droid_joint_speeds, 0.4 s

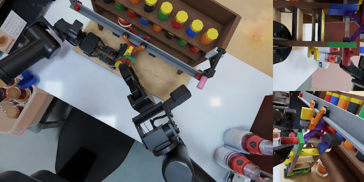R joints -65 -66 87 -140 -136 -17 -26, 422 -5 262, 56 70 -44, 1 -54 -84, 35. L joints -31 29 -38 -63 31 -15 -73, 461 50 114, -2 -99 -16, -100 2 0, 12. Camera 303 -47 840, 12 -4 -99, 47 -88 9

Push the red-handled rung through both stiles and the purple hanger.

[0.29, -0.08, 0.03, 0.21, -0.17, 0.07, 0.96, 0.67, 0.00, 0.00, 0.00, 0.00, 0.00, 0.00, 0.00, 1.00]
